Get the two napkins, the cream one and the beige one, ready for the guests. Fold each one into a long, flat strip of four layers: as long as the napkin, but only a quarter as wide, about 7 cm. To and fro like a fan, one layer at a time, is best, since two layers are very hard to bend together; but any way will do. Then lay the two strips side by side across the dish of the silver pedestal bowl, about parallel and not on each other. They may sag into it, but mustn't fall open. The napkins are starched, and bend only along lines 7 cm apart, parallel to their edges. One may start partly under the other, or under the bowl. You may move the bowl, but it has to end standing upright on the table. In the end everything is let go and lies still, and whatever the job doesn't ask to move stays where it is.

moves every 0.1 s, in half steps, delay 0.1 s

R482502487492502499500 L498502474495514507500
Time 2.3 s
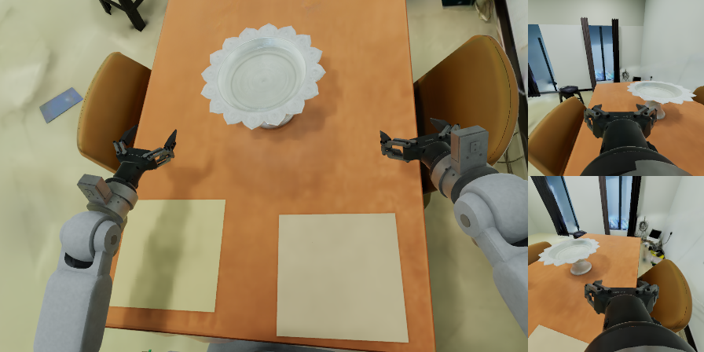C565 R541668345482557580598503520102e583615200 L403665358520526595598502479102e371660198

R463504474486506498500 L495504450488528514500
R440496468487504498500e506488513 L487502435489526516500
R433498463490502500500e511480516 L494500430492522512500e416446460
R438500460489500498500 L497504423492522510500e419440455
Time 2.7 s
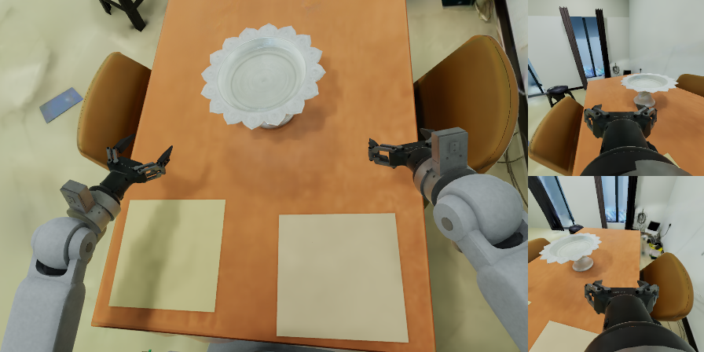C565 R534669340486564576599504515102e583615201 L402666348533534588593508463102e359655194

R457500475494500499500 L496500454495514509500
R455498477494500501484e505490517 L496500456495514509489
R450502468490502500484e506490523 L497506438493518509489
R440500460489502498488 L493506426492520512492
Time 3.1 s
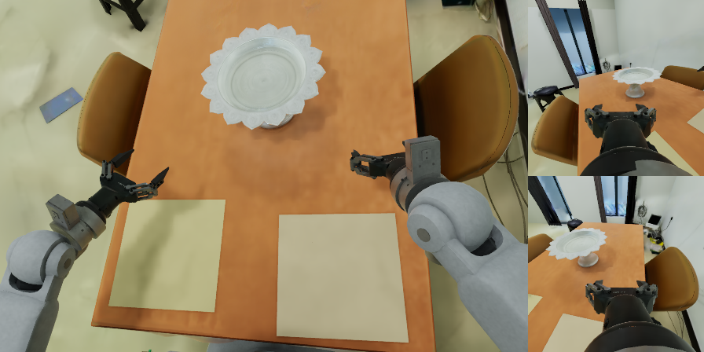C565 R526670334488569571599504512094e583615203 L401667336541541582587511451096e347645188

R457498475494500499500 L498502454495514507500e456450479
R453500476494500501484e500502524 L496500456495514507486e455446484
R452502470489504498485e500504533 L495508438493518509486
R436502460489500498489 L495510426492522512490
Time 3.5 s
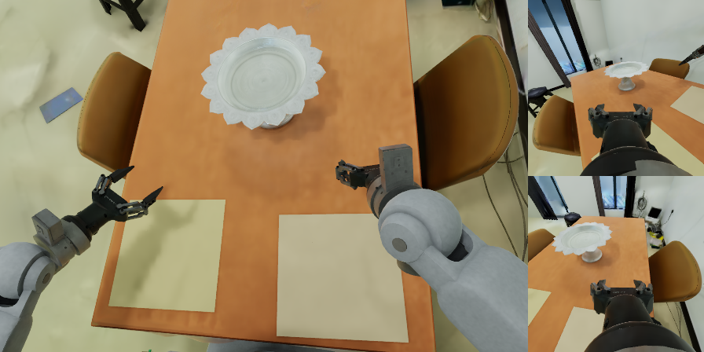C565 R516671326492575566600503509075e582617208 L400669323548548573578514439080e337633181

R454496480 L496506456495514507500
R455502475494500501484 L496504456495512507486
R452506468490504500484e493512542 L497510438492518510486
R430504461488502502489e489514555 L495512426492522512489e468430477
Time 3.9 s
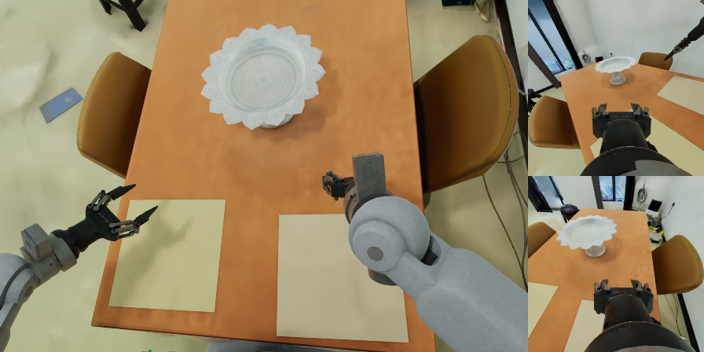C565 R509672321493578562600503507064e581621212 L400670313553553566571515431071e333625177

R462498478494500499500 L496506456495514507500e478454488
R456500479494500499484 L498510454493514507486
R452508470491502497484e482518548 L496512440493518509486
R430508461490500502489e480516560 L494516428492522512490
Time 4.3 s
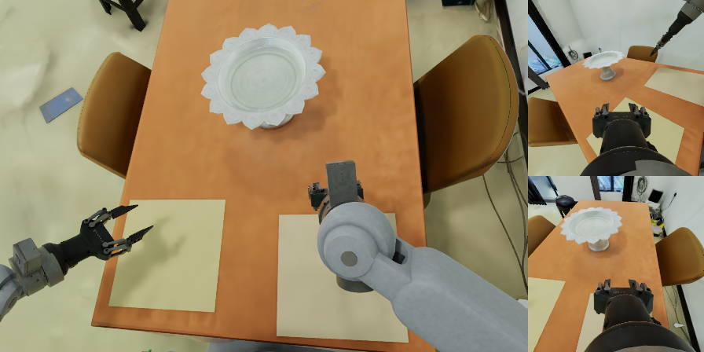C565 R500673316495582557600503505049e578624221 L399672302557560557561516423057e329615174

R461504476494500499500 L496508456495514507500
R457506477494500501484 L497510458495512507486
R452512470490504500484e477514553 L498516440492518510486
R436516460488502500489e482484586 L498520427490522512490
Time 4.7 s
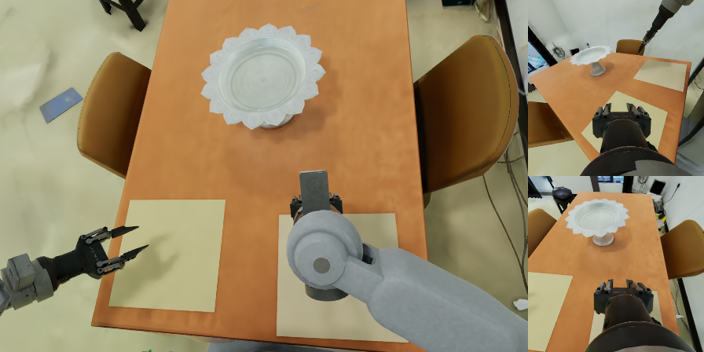C565 R491675309497585552600503502034e574627230 L398675291559566547551515415043e327607171

R462506480 L497512458495514507500
R466510479495498497492 L499514458495514505486
R456520471489502498492e489432601 L496524442493518509486
R449526466489502498494 L492530430490520512490
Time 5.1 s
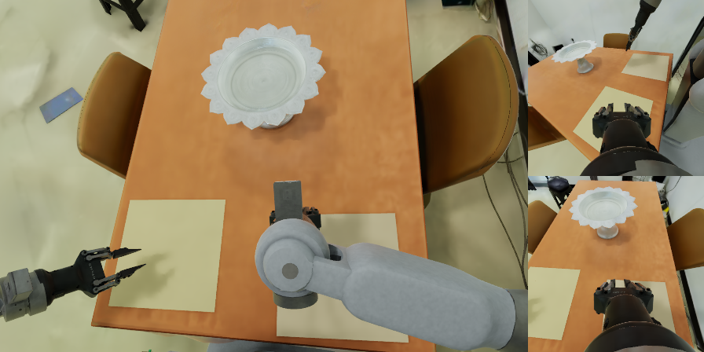C565 R482678303497589546600503500024e572622244 L397679280560571537539514409030e326601169

R473514486 L499516458493514507500
R475526484493500497500e475472555 L499520462495514507500
R470540481489502498500e464480559 L497532446493520509500
R461546476489502496500 L497542434490522510500
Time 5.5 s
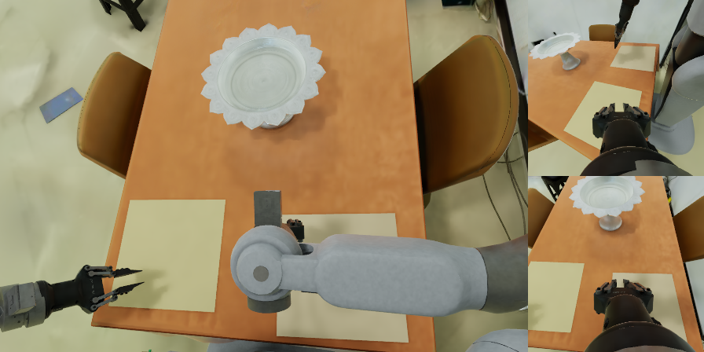C565 R475683298499591541600502498020e567614259 L396684270559577526527512405024e324596170

R477528486493502497500 L497526460493512505500
R489524494494500499500 L498532468493512505500
R496528501492502499500e487472529 L497544468493516507500
R496530499491504497500e482464538 L497546468493516507500
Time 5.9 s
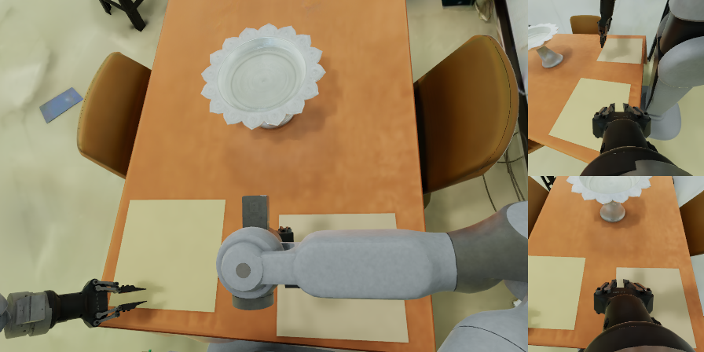C565 R471689295500594535600501497020e562613266 L396690261557581516516508402024e321593173

R499520506495502497500 L498536476495512507500
R496514501 L499524484497508505500
R500508500e490466524 L498522490495510505500
R498504498e489454530 L497522496495510507500
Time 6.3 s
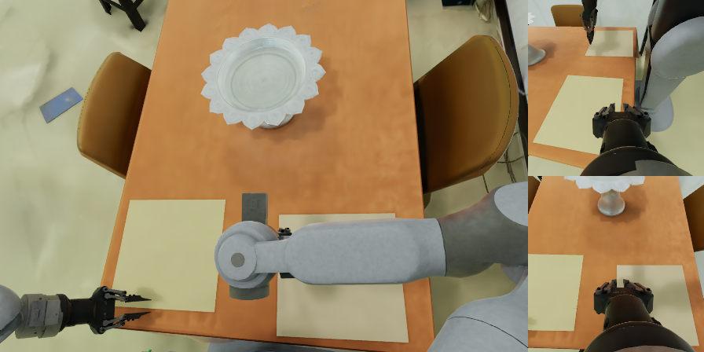C565 R470693295501595531600500495020e560609270 L396697257555583508507505400024e318592179

R503498508 L498520498497510507500e486510535
L499518496497508505500
Re489466520 L498518498496508503500
Re486456527 L498516498496508503500
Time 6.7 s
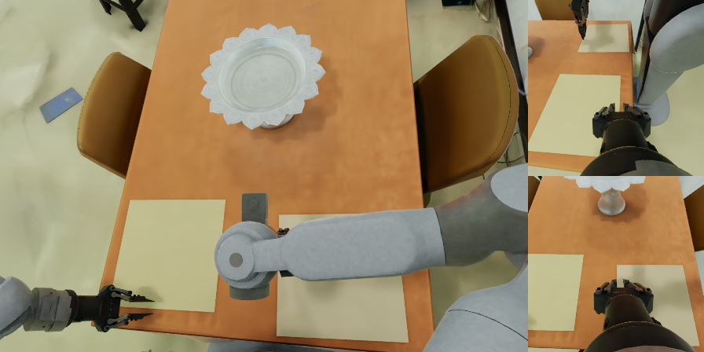C565 R470693295501595531600500495020e559603274 L396701256552586502500502400024e315594187

R503498506 L497516496497508505500
L499512496497506505500
Re491472516 L498506500
Re489472516
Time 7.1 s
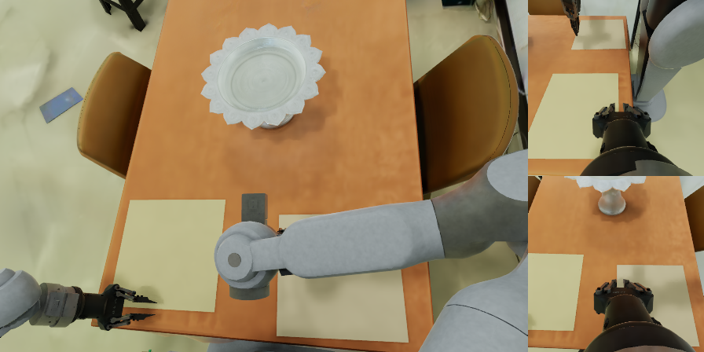C565 R470693295501595531600500495020e557599276 L396703255550587498496500400024e312594192

hold
hold
hold
hold
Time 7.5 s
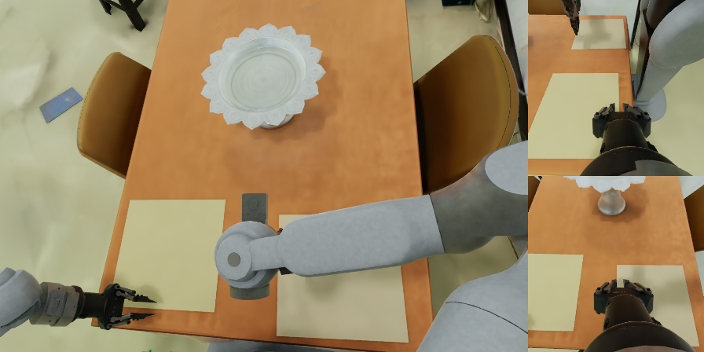C565 R470693295502595531600500495020e557597277 L396703256549587498496500400024e312594193

hold
hold
hold
hold
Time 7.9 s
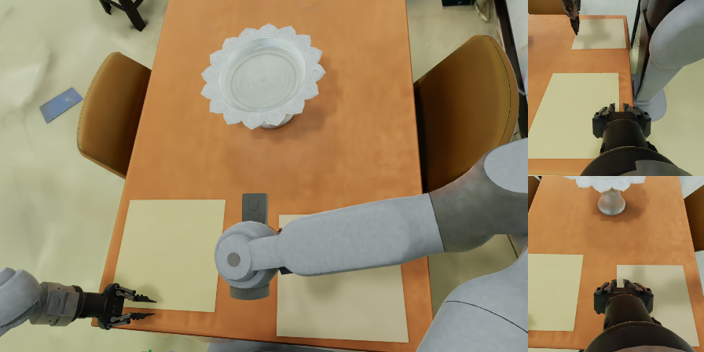C565 R470693295502595531600500495020e557596278 L396703256549587498496500400024e312594193

L500506500
L500512500
L498512502
L498512502
L498514502
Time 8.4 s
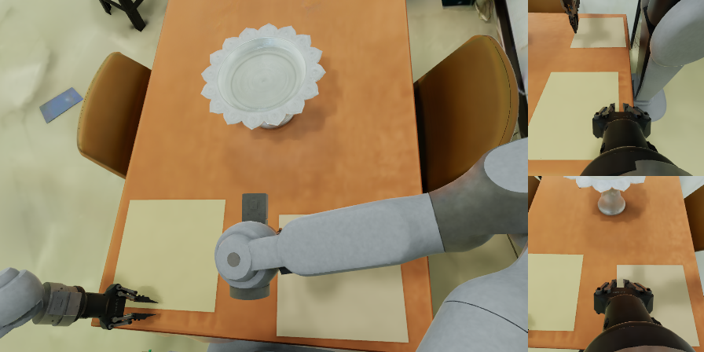C565 R470693295502595531600500495020e557596278 L395705256549587498496500400024e312594194

L498514502
L498514502
L498514502
L498512502
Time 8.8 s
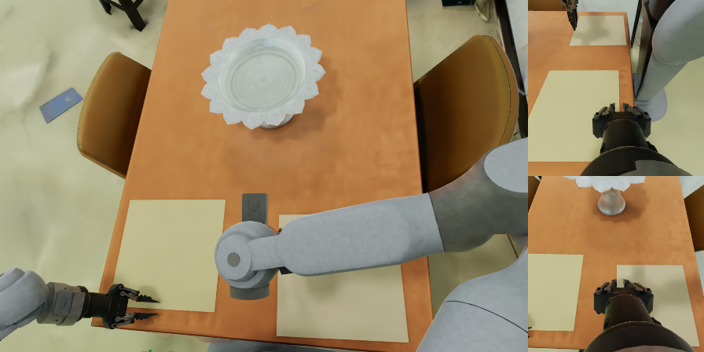C565 R470693295502595531600500495020e557596278 L395708256549587498496500400024e311595196

L498510502
L498510502
L498510502
L498510502
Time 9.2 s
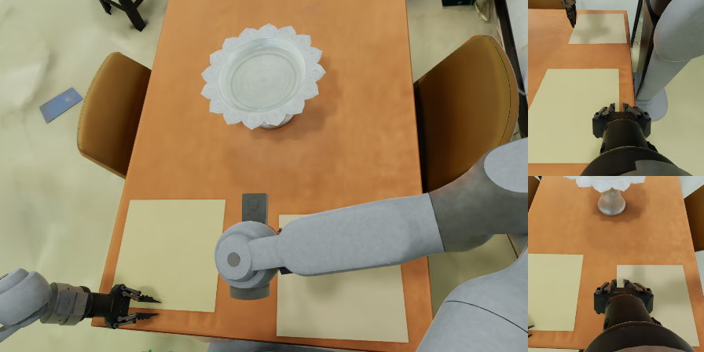C565 R470693295502595531600500495020e557596278 L395710256550587497496500400024e311596197

L498510502
L500500500
L500500500500500500500
hold
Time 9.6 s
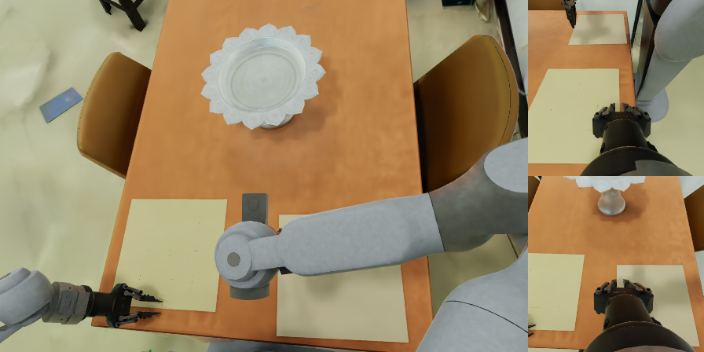C565 R470693295502595531600500495020e557596278 L396710256550587498495500400023e311596198

hold
L500502500500500500477
L500502500500500500477
L500502498500500500486
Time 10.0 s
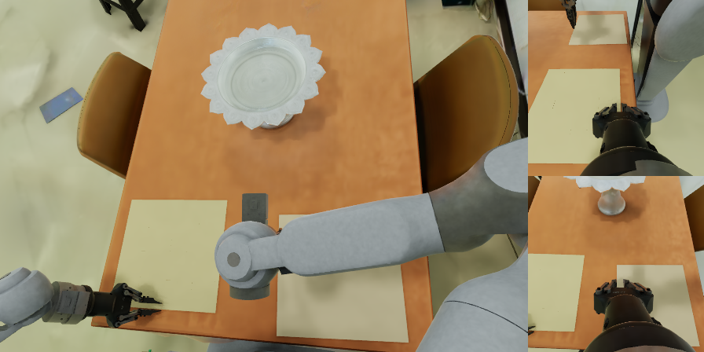C565 R470693295502595531600500495020e557596278 L396710256550587498495500400012e311596198

L500500500500500500492
L498500500500500500492
L500500500500500500492
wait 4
L510496508
L521492519
Re488474514 L540492532
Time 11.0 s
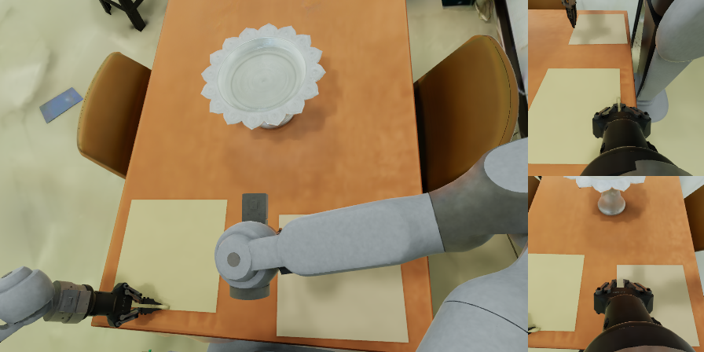C565 R470693295502595531600500495020e556596278 L397710257550587497495500400009e311597200

Re485466519 L554494541
R503498504 L556496545
L556496545
Re486472515 L556498545
